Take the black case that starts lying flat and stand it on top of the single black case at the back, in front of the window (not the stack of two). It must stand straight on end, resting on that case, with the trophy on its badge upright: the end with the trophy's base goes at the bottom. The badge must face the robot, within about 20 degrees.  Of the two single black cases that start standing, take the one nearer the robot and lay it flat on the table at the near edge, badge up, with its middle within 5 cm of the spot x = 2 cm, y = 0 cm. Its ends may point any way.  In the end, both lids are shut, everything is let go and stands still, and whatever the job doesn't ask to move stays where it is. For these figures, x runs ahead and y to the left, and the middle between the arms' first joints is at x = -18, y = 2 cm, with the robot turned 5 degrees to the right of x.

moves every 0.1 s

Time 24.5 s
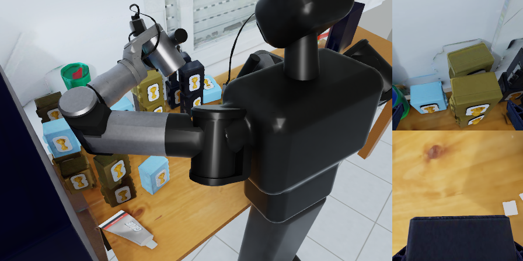C547 R527717452462592503589535530090e612674460 L455660479466558574591500542102e442624376

R516506490481526496490e514500498
R517507493482525497490
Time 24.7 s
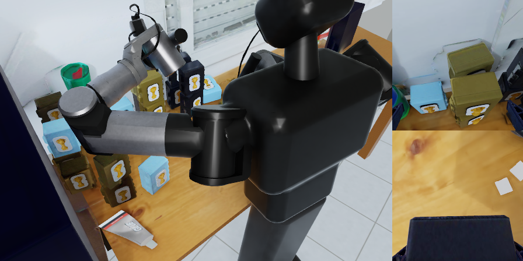C547 R530718450465593498593536508090e614674459 L455660479466558574591500542102e442624376

R517507493481526497490
R517507492480526496490
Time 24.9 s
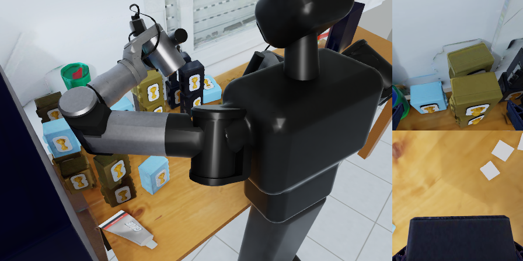C547 R534720448466594491593533485090e618676456 L455660479466558574591500542102e442624376

R516507492480526496490e523500492
R516508491480525497490e527498492
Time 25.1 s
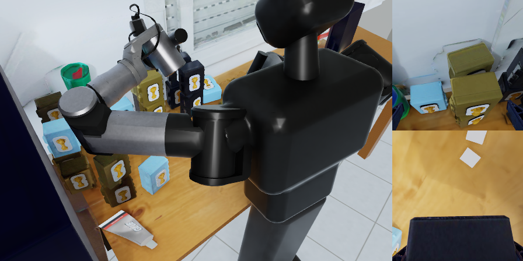C547 R537721446466593484589527463090e623676454 L455660479466558574591500542102e442624376

R518509493480524497490
R514514488477522498490
